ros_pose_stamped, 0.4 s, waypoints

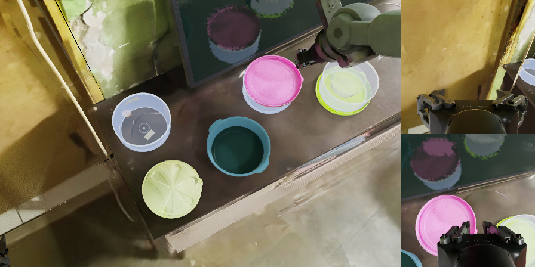R 523 -452 118, 33 -5 -94, -18 -98 -1, 25. L 419 346 228, 78 -21 -58, -26 -97 0, 102. Camera 108 32 1093, 34 -17 -92, -44 -90 0
right_pose: {position: {x: 0.5231, y: -0.4518, z: 0.1183}, orientation: {x: 0.981, y: -0.088, z: 0.171, w: 0.012}}
right_gripper: {position: 0.0254}
left_pose: {position: {x: 0.4191, y: 0.3455, z: 0.2276}, orientation: {x: 0.883, y: -0.115, z: 0.452, w: 0.061}}
left_gripper: {position: 0.1018}

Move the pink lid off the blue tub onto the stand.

right_pose: {position: {x: 0.5218, y: -0.4520, z: 0.0833}, orientation: {x: 0.981, y: -0.086, z: 0.171, w: 0.013}}
right_gripper: {position: 0.0256}
